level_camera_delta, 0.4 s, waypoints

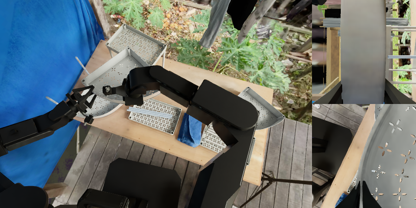R -116 657 249, -34 94 -5, -13 0 99, 3. L -266 665 297, 72 0 69, 0 100 0, 48. Camera 1026, -1 94 34, 100 1 0

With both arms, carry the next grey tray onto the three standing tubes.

R406499516500491501497 L402498503500491501457
